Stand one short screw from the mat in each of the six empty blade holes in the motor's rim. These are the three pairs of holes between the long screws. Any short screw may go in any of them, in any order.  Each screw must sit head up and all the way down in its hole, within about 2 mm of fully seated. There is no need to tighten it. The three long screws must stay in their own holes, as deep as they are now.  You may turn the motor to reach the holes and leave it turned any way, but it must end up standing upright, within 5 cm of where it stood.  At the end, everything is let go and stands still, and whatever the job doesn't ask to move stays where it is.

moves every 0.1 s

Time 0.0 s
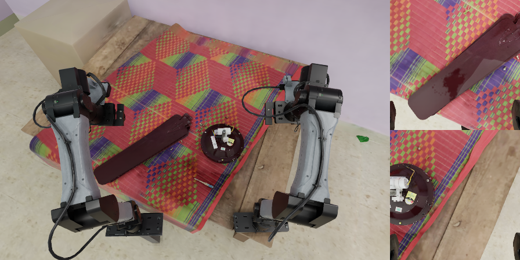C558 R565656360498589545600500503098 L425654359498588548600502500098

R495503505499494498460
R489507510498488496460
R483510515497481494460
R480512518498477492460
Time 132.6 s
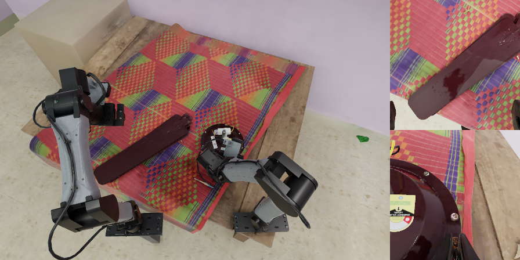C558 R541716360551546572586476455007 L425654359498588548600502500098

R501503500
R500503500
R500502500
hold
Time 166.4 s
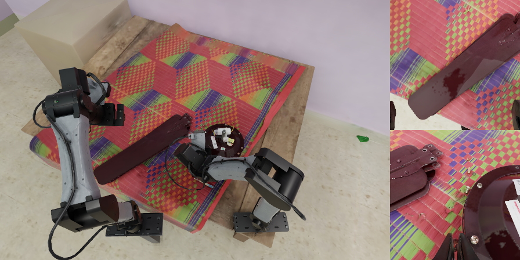C558 R496713367499557582599492506007 L425654359498588548600502500098

R524491491516509500500
R523492491513509500500
R520491493511508500500
R518493493510508501500
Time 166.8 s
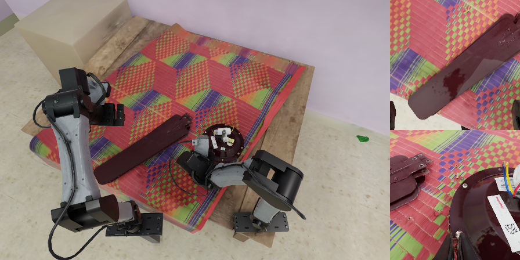C558 R501713365504546589600492500007 L425654359498588548600502500098

R517494492510507501500
R516497491509507501500
R517499490508507500500
R515498492507506500500
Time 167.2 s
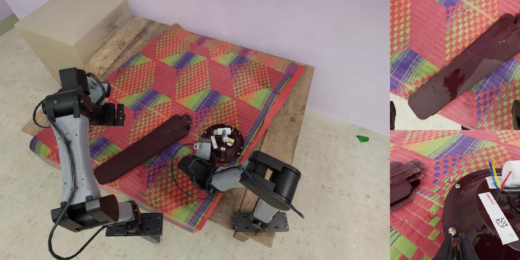C558 R503714363506541591600493496007 L425654359498588548600502500098

R513496494506505500500
R511495496504504500500
R510495496503504500500
R510495496503503501500
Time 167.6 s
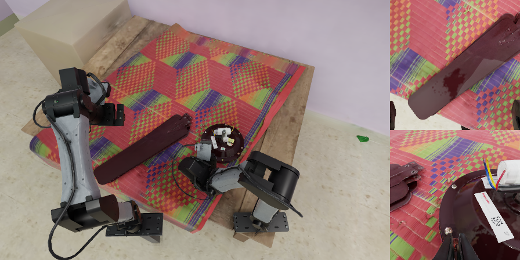C558 R503714363508539592600493495007 L425654359498588548600502500098

R509495496503503501500
R509496495503503501500
R509495496503503501500
R509495496503503501500
R509495496503503501500
R509495496503503501500
R509495496503503501500
R507494497503502501500
R503493498503502502500
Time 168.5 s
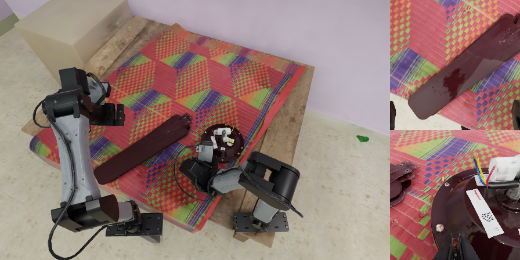C558 R506714362510538592599491493007 L425654359498588548600502500098

R501493499
R500495500
R500495500
R500495500
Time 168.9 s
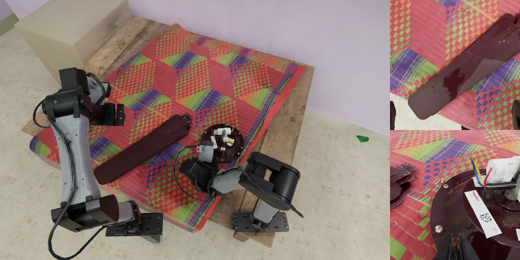C558 R506714362510537592599492492007 L425654359498588548600502500098

R500496500
R500496500
R500496500
R500496500
R500496500
R500496500
R500497500
hold
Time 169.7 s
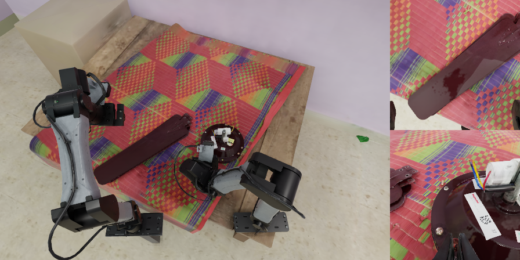C558 R506713362510536593599493492006 L425654359498588548600502500098

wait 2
R500501499
R500503498
R500505498
R500506498
R500507498
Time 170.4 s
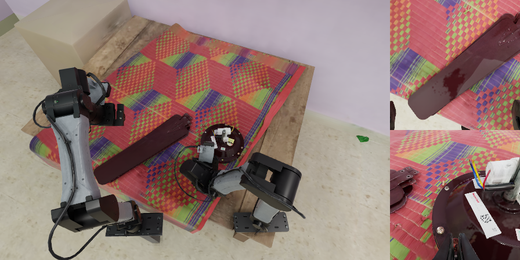C558 R506713362510536593600495492006 L425654359498588548600502500098

R500509499
R500510499
R501511499498500497500
R501510499498500497500
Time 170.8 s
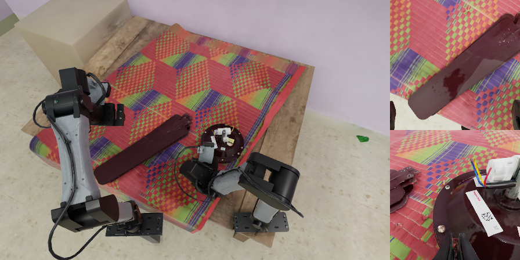C558 R505713362509535593600496492006 L425654359498588548600502500098

R501509499498500497500
R501508499498500497500
R501508499499499497500
R501508499499499497500
R501508499498499496500
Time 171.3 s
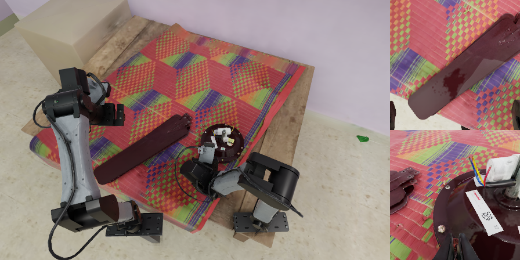C558 R505713362509535593600497491007 L425654359498588548600502500098

R501508499498500496500
R501508499498500496500
R501508499498500496500
R500508500498499496500
R500508500498499496500
R501508499498499496500
R500507500498499496500
R500507500498499496500
R500507500498499497500
R500507500498499497500
R500507500498499496500
R500507500498499496500
R500507500498499497500
R500507500498499497500
R500507500498499496500
R500507500498499496500
R500507500498500497500
R500507500498499497500
R500507500498499497500
R501508499498499496500
R501508499498499496500
R501508499498500497500
R501508500498500497500
R501508500498499497500
R500508499498499496500
R501508499498499496500
R501508500498499496500
R501508499498499496500
R500508500498499496500
R501508500498499496500
R501508500498500496500
R501508499498499496500
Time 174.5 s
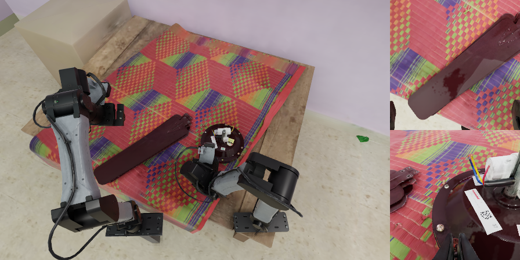C558 R506714362509535593600497491007 L425654359498588548600502500098

R500508499498499496500
R501508499498499496500
R501508500498499496500
R500508500498499496500
R500507500498499496500
R501508500498499496500
R500507500498499496500
R501507499498499496500
R501508500498499496500
R500508500498499496500
R501508499498499496500
R501508499497499496500
R501508500498499496500
R500507500498499496500
R500509500498499496500
R501510499498499496500
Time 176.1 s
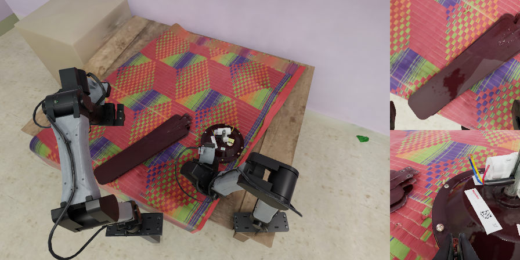C558 R506714362509535593600497491007 L425654359498588548600502500098

R501511499497499496500
R501512499497500496500
R500512499498499496500
R501512500498499496500
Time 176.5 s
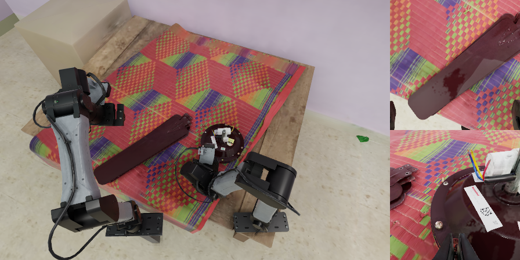C558 R506715362509535593600497491007 L425654359498588548600502500098

R501509500498499496500
R501509499498499496500
R501509499498499496500
R501509499498499496500
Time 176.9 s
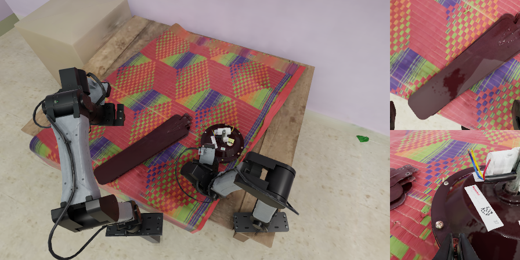C558 R506715362509535593600497491007 L425654359498588548600502500098

R501508499498499496500
R501508499498499496500
R501508499498499496500
R500508500498499496500
R500508500498499496500
R500508500498499496500
R500507500498499496500
R500507500498499496500
R500505500498499497500
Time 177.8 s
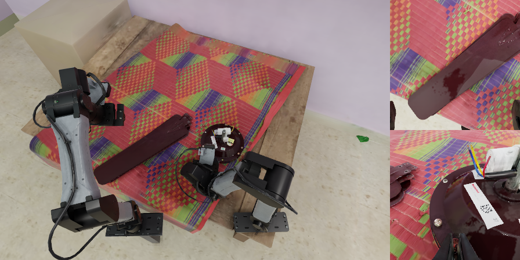C558 R506716361509535593600496491007 L425654359498588548600502500098

R500505500498500497500
R500505500498500497500
R499504500
R498503501
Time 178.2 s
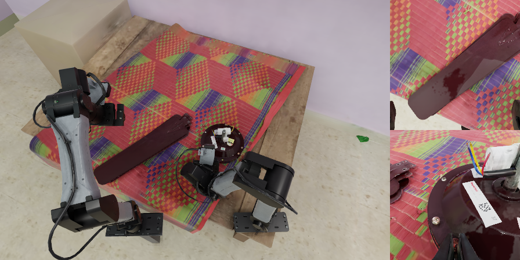C558 R507717361510536593599495491007 L425654359498588548600502500098

R498503501
R498502501
R498502501
R498502501
R498502501
R498502501
R497502501
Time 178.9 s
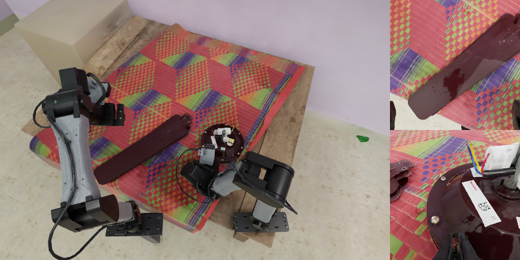C558 R507717361510536593599494491007 L425654359498588548600502500098

R498502501
R496488502502499504500
R493475503505499509500
R490471505504499508500
R488473506503499506500
R491489505500499501500
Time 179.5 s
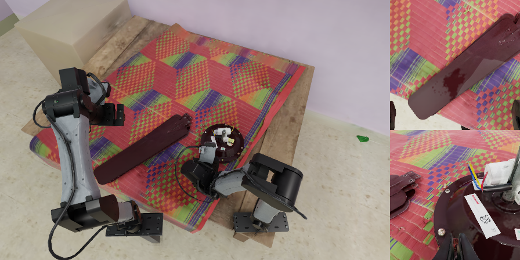C558 R505711362508534594600500491007 L425654359498588548600502500098

R492498504499499499500
R496504502
R496506502498499498500
R496506502
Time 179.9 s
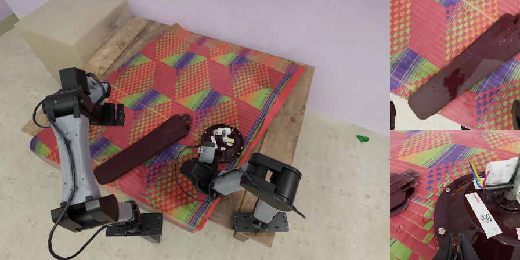C558 R505712362509535593600497491007 L425654359498588548600502500098

R496506502499500498500
R497507501498500498500
R498507501498499498500
R498506501
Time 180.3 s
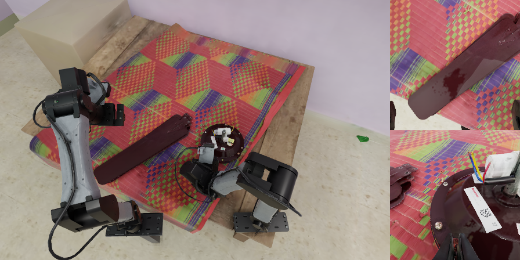C558 R506714362510536593599495491007 L425654359498588548600502500098

R498506501499499499500
R499505500
R499504500
R499504500
R499504500
R499503500
R499503500
R499503500
R499503500
R499503500
R499503500
R499503500
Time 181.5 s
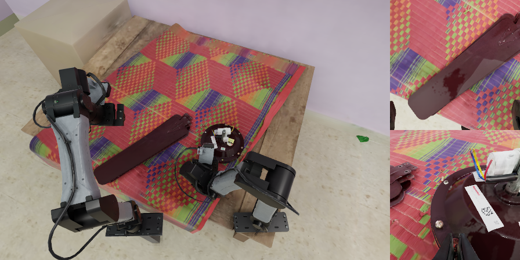C558 R506715362510536593599494491007 L425654359498588548600502500098

R499502500
R499502500
hold
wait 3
R500502500
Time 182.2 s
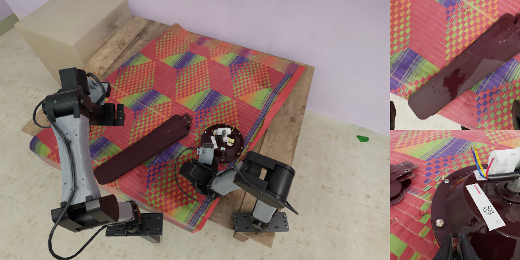C558 R505716362510536593599494492007 L425654359498588548600502500098

R500503500
R501504500
R502504500
R502505499
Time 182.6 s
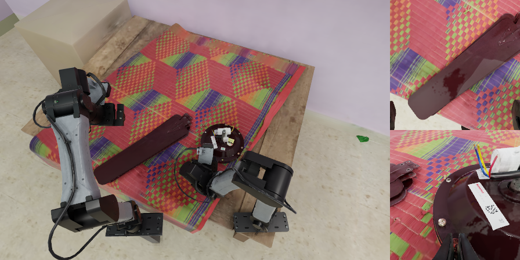C558 R505716362509536593600495492007 L425654359498588548600502500098

R503505499
R503505499
R503505499
R503506499
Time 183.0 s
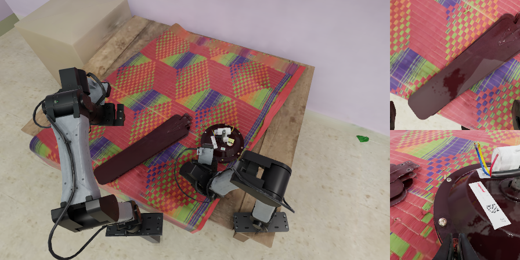C558 R505717362509535593600496492007 L425654359498588548600502500098

R503506499
R504506499
R504506498
R504506498498500497500
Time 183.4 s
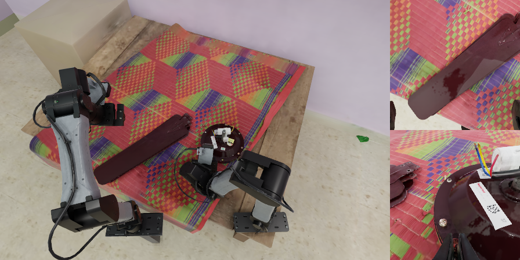C558 R505717362509535593600496492007 L425654359498588548600502500098

R504506498498500498500
R504506498
R504506498
R503506498
R504506498
R503506498
R503506498
R503506498
R503506498
R503506498
R503506498
R500500500500500500500
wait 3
R498487501502500504500
R497474502505500509500
R496474502505500509500
R496477503505500508500
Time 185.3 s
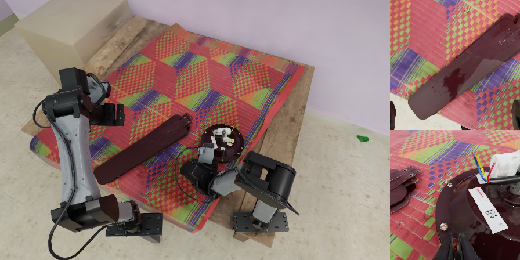C558 R505714362508534594600499492007 L425654359498588548600502500098

R499482501504500506500
R502482500503501505500
R502487500502501503500
R500493501502501502500
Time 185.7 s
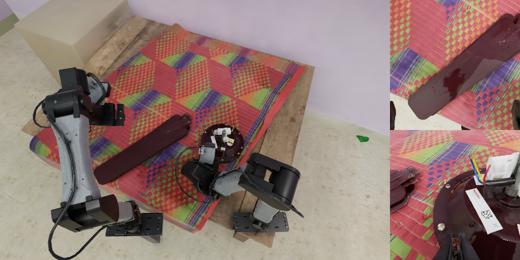C558 R506713361508535593600498493007 L425654359498588548600502500098

R500497501502501502500
R500500501501501501500
R499499501
R499499502501501501500
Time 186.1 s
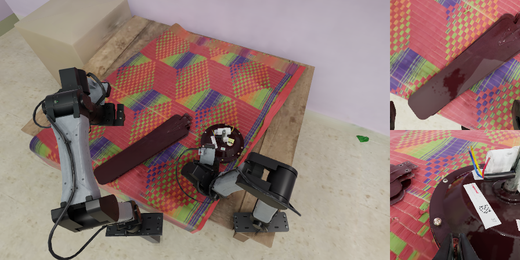C558 R506716361509536593600495493007 L425654359498588548600502500098

R499499502501501501500
R499500502501501500500
R498498502
R498497502
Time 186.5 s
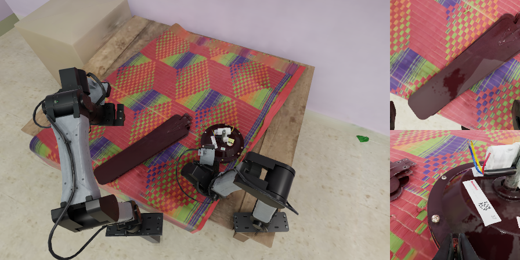C558 R507717361509536593600494492007 L425654359498588548600502500098

R498497502
R498497502
R498497502
R498497502
R498497502
R498497502
R498497502
R498497502
R498497501
R498497501
R498497502
R498497501
R498497501
R498497501
R498497501
R498497501
R498497501
R498497501
R498497501
R498497501
R498497501
R498498501
R498498501
R498498501
R496484502503500506500
R495471503506500511500
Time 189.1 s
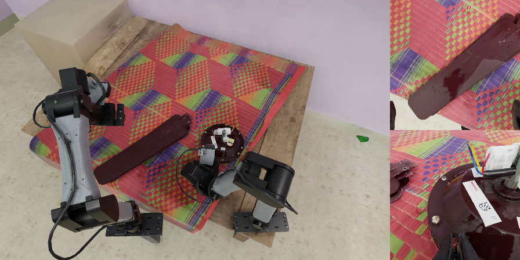C558 R506716361509535593600496492007 L425654359498588548600502500098

R492467505506500510500
R490471506504500507500
R494489504501500501500
R499501502500500499500
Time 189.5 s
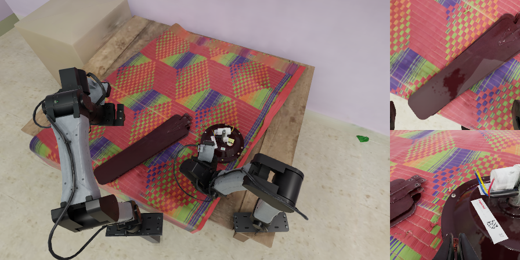C558 R504710362507533594600502492007 L425654359498588548600502500098

R502507500499500497500
R503510499498500496500
R503508499499500497500
R503508499499500497500
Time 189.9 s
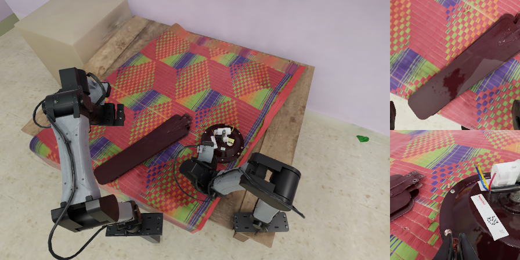C558 R504711362507534594600499492007 L425654359498588548600502500098

R505509499499500497500
R505510498499500497500
R506511497499500496500
R507510497498501496500
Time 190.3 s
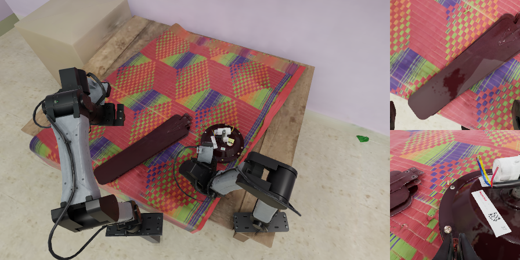C558 R504714362508535593600498492007 L425654359498588548600502500098

R507508497499501497500
R507505498
R506504498
R506504498
R506504498
R506504498
R506504498
R506504498
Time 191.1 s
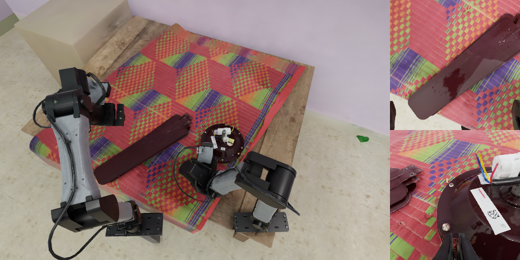C558 R504714362508536593600497492007 L425654359498588548600502500098

R506504498
R505503499
R503501499
R502500500
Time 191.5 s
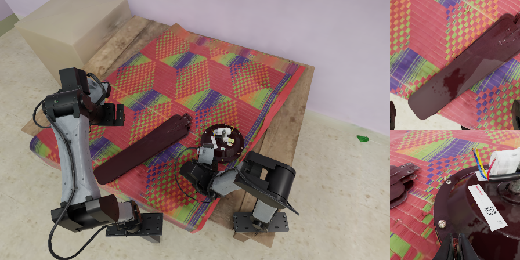C558 R505715362509536593600496492007 L425654359498588548600502500098

R502500500
R502500500
R502500500
R502499500
R502499500
R502499500
R502499500
R502499500
R502499500
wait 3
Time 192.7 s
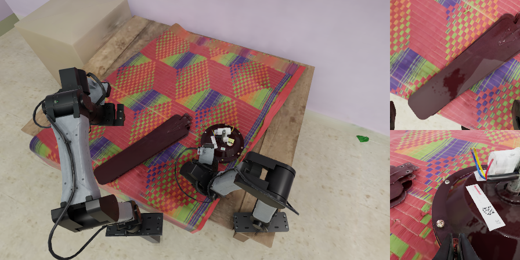C558 R505715362509536593600495492007 L425654359498588548600502500098

hold
R502501500
R505502501
R503502501
R501501501
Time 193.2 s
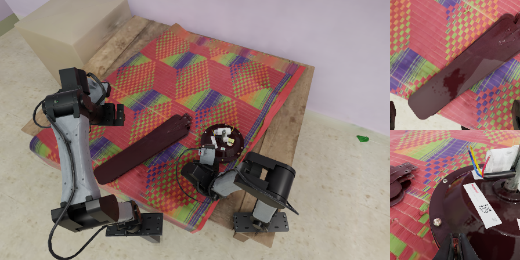C558 R506716361509535593600496492007 L425654359498588548600502500098

hold
hold
R500501502
R499502502
R499503502
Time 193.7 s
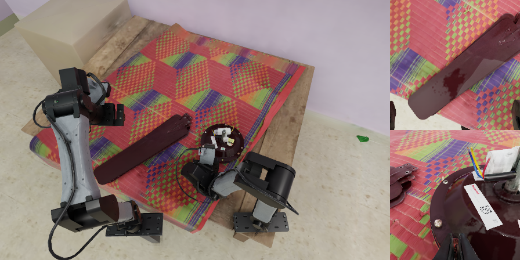C558 R506716361509535593600496492006 L425654359498588548600502500098

R500505502
R500504501
R500503501
R500503501
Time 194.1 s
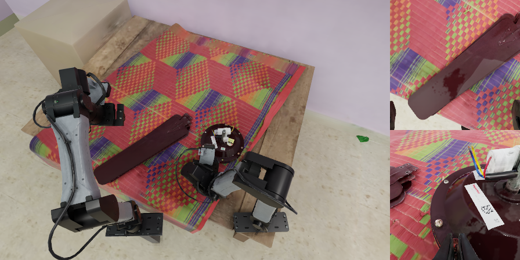C558 R506716362509535593600497492006 L425654359498588548600502500098

R500503501
R500503501
R500503501
R500503501
R500502501
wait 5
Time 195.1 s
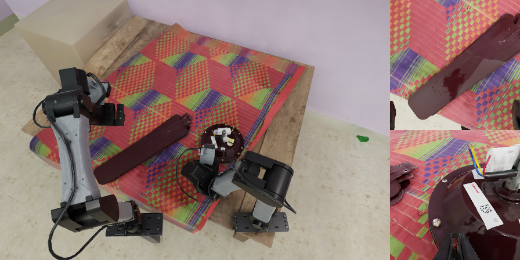C558 R506717362509535593600495492006 L425654359498588548600502500098

R497501499
R495501498
R495500498
R495500498
R496500499
R496500499
R496500499
R496500499
R496500499
R496500499
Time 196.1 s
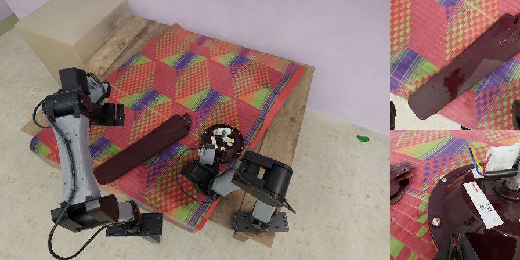C558 R506717362510535593600495491006 L425654359498588548600502500098

R496500499
R496500499
R496500499
R497500499
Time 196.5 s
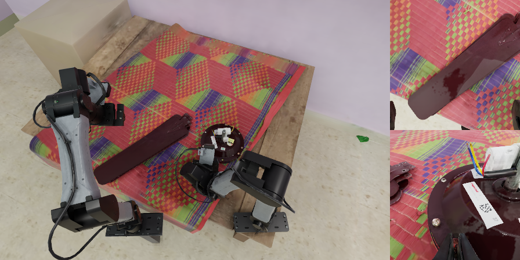C558 R506717362511535593599495490006 L425654359498588548600502500098

R497500499
R497500500
R498499500
R498498500
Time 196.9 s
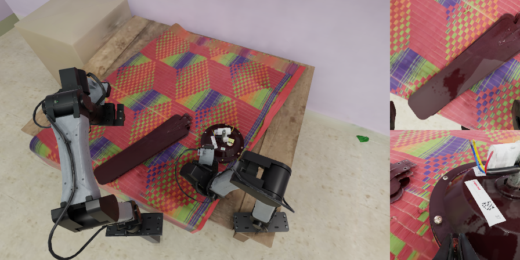C558 R506717361510536593599495491006 L425654359498588548600502500098

R499498500
R499498500
R499498500
R499498500
R499498500
R499498500
R499498500
R499498500
R499498500
R500499501
R502500502
R502501502
R502503501
R503505501
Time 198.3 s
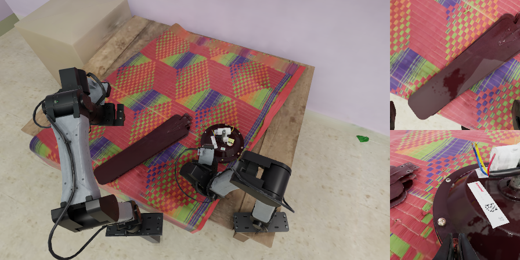C558 R505717362509535593600498492006 L425654359498588548600502500098

R504507500
R505506500499500497500
R506506500499500497500
R506506500498500497500
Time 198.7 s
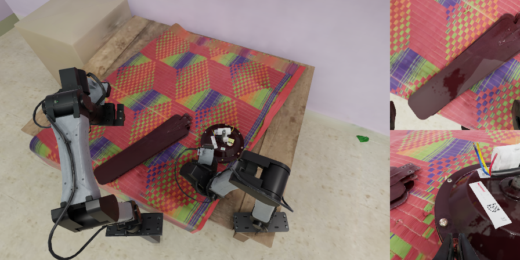C558 R505717362508534593600498492006 L425654359498588548600502500098

R506506500498500497500
R506506500498500497500
R506506500498500497500
R506506500498500497500
R506506500498500497500
R505506499499500497500
R504506499499500497500
R505506499
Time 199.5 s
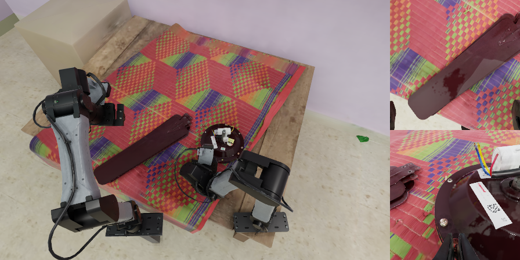C558 R504717362508534594600497492006 L425654359498588548600502500098

R500500500500500500500
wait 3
R499487501503500505500
R497473502505500509500
R497474502505500509500
R499479502504501507500
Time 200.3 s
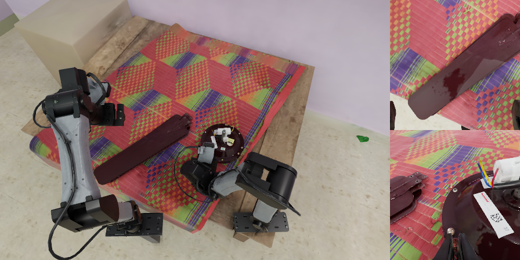C558 R503712362506533594600504493006 L425654359498588548600502500098

R504489500502501503500
R507489499502501502500
R508494499502502501500
R508501499500502498500
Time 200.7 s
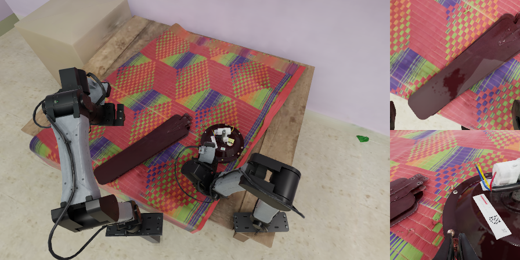C558 R504711362505533594600505493006 L425654359498588548600502500098

R507505499499502496500
R507507500499502496500
R506506500500502497500
R505506500500502497500
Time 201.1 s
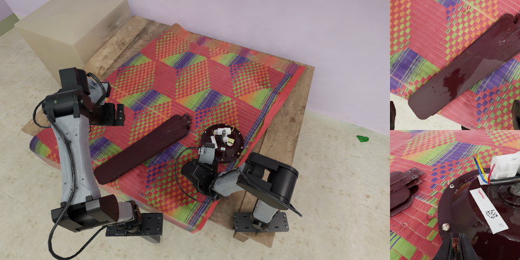C558 R504714362506534594600500493006 L425654359498588548600502500098

R506506500500502497500
R506506500500502497500
R505504501
R505501501
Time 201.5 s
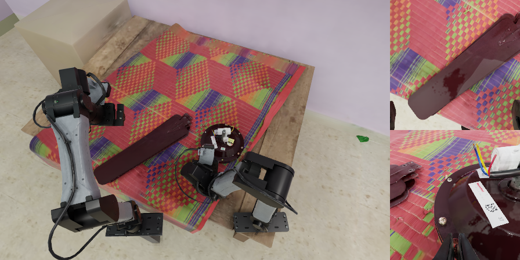C558 R505716361507536593600497493006 L425654359498588548600502500098

R505499501
R504498501
R504498501
R504498501
R504497501
R504497501
R504498501
R504498501
R505498501
R505498501
